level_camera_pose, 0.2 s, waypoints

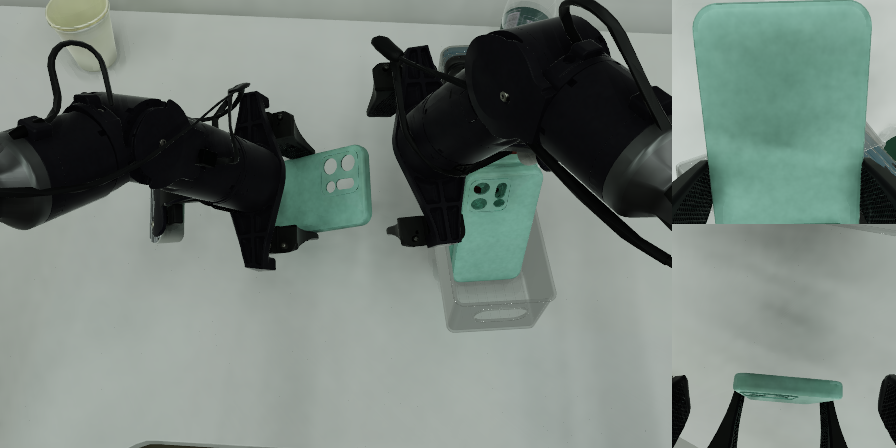R 50 495 343, -30 90 32, 15 38 -91, 99. L -34 557 356, 48 81 33, -5 -35 94, 73. Camera 691, 0 86 50, 100 0 0
R513624336470590532515538409099 L491639339548581533495465594073

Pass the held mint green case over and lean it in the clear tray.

R506628336469590530509534407100 L493637338551579534490466593063
